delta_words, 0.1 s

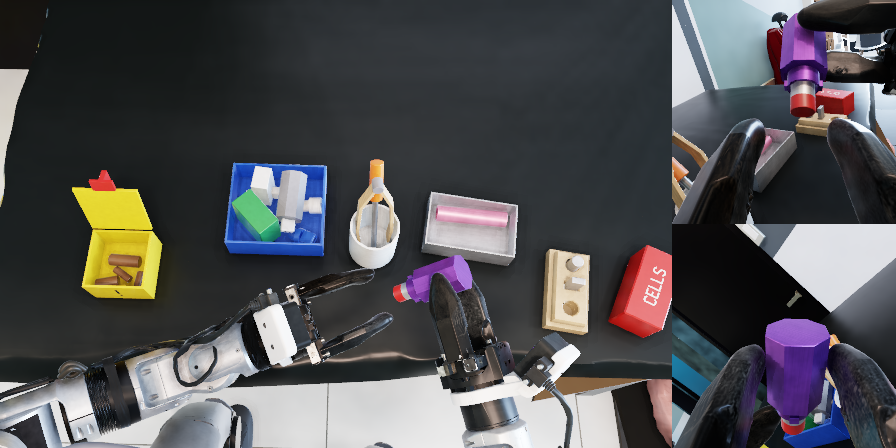R 110 555 165, -25 -18 95, 58 76 30, 33. L 35 593 162, 93 -9 35, 36 19 -91, 34. Camera 740, 0 92 38, 100 0 0

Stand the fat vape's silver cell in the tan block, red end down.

R right 0 tipaway 0 close 11 L right 4 down 1 near 3 tipaway 1 cw 2 tipright 1 close 1
